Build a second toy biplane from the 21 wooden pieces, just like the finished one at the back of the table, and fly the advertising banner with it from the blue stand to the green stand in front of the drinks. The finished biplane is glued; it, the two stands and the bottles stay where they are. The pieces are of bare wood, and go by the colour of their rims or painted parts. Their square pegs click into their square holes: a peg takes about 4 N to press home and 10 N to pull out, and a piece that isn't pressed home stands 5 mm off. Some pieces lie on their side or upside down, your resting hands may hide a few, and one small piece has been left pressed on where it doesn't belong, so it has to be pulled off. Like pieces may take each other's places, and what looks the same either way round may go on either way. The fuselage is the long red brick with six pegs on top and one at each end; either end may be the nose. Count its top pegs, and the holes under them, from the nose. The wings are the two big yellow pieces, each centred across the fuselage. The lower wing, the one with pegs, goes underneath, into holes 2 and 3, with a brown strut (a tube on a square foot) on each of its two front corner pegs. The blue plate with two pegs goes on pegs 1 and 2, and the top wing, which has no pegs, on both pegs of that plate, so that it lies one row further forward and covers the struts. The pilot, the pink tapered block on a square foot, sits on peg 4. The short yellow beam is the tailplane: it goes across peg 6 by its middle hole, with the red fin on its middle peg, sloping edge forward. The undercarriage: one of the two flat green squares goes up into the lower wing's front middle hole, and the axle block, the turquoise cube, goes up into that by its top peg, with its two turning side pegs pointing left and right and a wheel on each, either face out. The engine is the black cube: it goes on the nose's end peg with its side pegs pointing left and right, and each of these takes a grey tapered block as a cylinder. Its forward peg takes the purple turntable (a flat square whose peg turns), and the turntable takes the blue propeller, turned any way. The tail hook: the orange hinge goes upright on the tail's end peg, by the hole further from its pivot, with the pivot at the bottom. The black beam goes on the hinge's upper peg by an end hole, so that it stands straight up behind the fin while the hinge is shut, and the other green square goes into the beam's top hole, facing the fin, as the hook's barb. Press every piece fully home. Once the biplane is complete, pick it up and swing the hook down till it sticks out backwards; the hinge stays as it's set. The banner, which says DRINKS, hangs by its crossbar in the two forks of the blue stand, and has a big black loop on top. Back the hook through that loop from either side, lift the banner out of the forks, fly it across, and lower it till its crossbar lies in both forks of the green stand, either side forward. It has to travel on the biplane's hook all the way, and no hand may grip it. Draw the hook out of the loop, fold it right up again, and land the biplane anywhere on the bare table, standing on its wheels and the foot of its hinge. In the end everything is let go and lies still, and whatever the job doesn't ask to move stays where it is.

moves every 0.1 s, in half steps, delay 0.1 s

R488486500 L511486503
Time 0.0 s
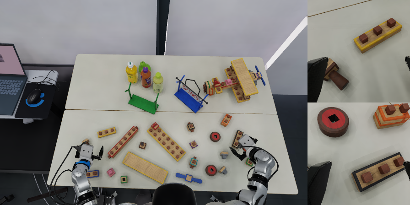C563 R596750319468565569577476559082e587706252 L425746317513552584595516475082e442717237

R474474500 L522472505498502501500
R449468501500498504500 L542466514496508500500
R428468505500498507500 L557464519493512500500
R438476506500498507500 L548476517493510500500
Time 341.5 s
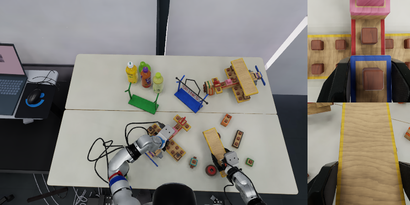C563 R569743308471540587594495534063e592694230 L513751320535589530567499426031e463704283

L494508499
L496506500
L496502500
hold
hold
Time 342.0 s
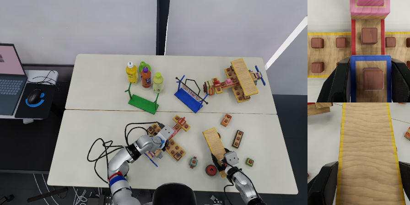C563 R569743308471540587594495534063e592694230 L512752320534589530568499426031e463704283

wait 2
L502500496
L502502496
L502502496
hold
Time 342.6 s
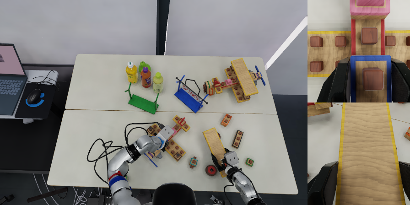C563 R569743308471540587594495534063e592694230 L512752320534589530567499426031e463704283

L503500501
L503502501
hold
L503504501
L502504499
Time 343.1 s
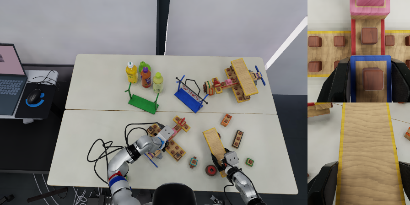C563 R569743308471540587594495534063e592694230 L512752320535589530567498426031e463704283

L501504502
L503504501
L500506500
L502504499
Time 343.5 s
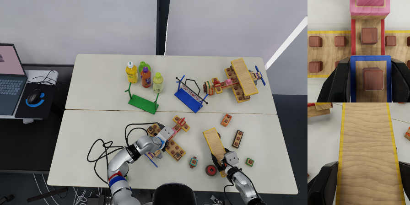C563 R569743308471540587594495534063e592694230 L512753320534589530568499426031e463705283

hold
hold
hold
L499506498
L498510497498500501490
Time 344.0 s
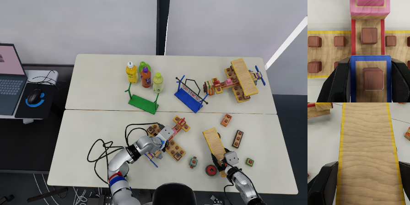C563 R569743308471540587594495534063e592694230 L512753320534589530568499426031e463705283

L498512497497500502490
L495512496
L494516494496500505490
L492520491496502505490
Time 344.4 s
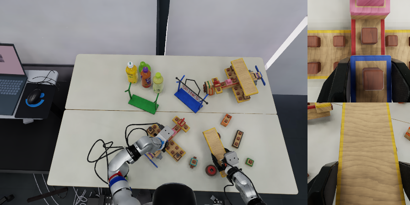C563 R569743308471540587594495534063e592694230 L512754320534589530568499427031e463705283

L492522491494500506490
L491524489494500506490
L487528487493500507490
L487526487493500507490
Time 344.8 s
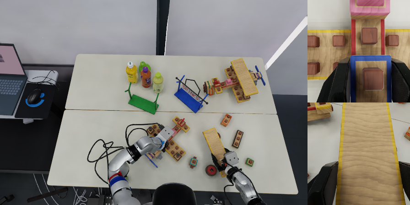C563 R569743308471540587594495534063e592694230 L512755320534589530568499426031e463705283

L487526487493500507490
L487528487493500507490
L489526486494502506490
L491524485494500506490
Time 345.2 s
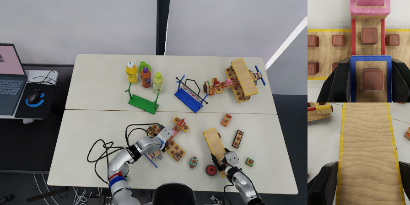C563 R569743308471540587594495534063e592694230 L512755320534589529567498426031e463705283

L491524485494500506490
L489526486493500507490
L491526485493500507490
L491526485493500507490
L489524486494500506490
L489524486493500507490
L491524485493500507490
L489524486493500507490
L495514491495500503490
L499504498498500501490
L499504498498500501519
L498506497498500501519
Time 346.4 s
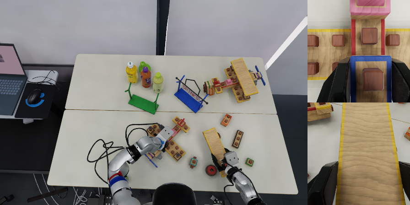C563 R569743308471540587594495534063e592694230 L512755320534589529567498426033e463705283

L498506497498500501514
L498506497
L498504497
L498504497
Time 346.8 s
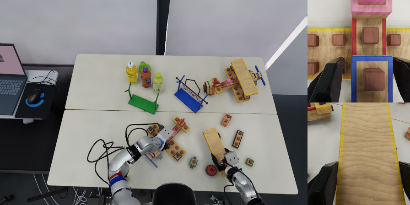C563 R569743308471540587594495534063e592694230 L512756320534589529568498426049e463705283

L498504497
L497494495
L496484493
R496498500499498498490 L492466491503500501500
R489496502499496498490 L486452492507498500500
R464492503496490498490 L474438488507500496500
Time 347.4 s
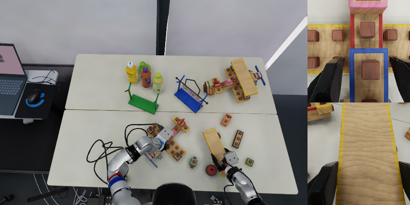C563 R569743308471540587594495534063e592694230 L510753319533590529567499426049e461705282

R445488506493486497490 L464432484503500493500
R425488504491484496490 L457444487506504487500
R417492502488486496490 L459458490509510480500
R420494500489488497490 L462468495514512477500
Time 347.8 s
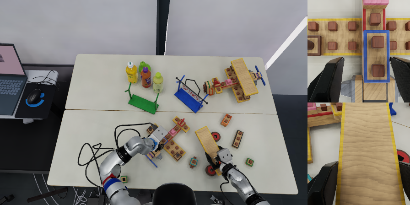C563 R559740309465543583590493542063e593693234 L503744317536588532567499426049e454701279

R420498500489488497490 L463472504517512482500
R420500500487490498490 L464476506516510488500
R417498499487490498490 L460480508515510493500
R418500497486488497490 L458488507512506497500
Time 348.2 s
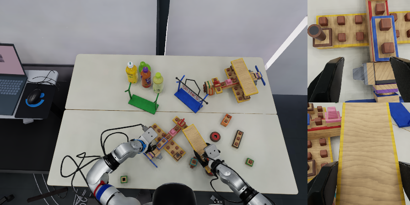C563 R545738311460546579587492549063e593696240 L496741316546582535562498422049e444699272

R417504495486488497490 L454492510509504499500
R417504495486488497490 L454494510508502502500
R418506497488488496490 L450496510503498505500
R417504499487486494490 L446502508498494508500
